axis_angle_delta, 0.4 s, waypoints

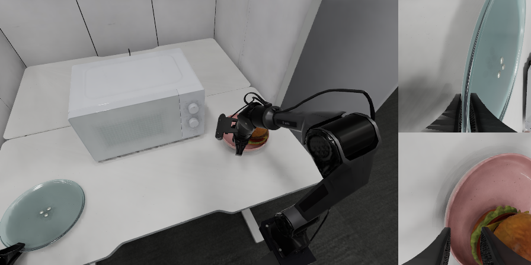R 331 -313 105, 38 -16 -91, 77 -49 40, 27. L 208 436 31, 69 -40 -61, 54 -29 79, 6. Camera -103 -9 724, 62 -21 -76, -32 -95 0

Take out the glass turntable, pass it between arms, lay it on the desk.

right position: -2.4 -1.0 -1.6; rotation: -0.29 0.93 -0.23 6.3; gripper: 2.6
left position: 0.2 0.5 0.0; rotation: 0.03 0.38 0.93 1.6; gripper: 0.0
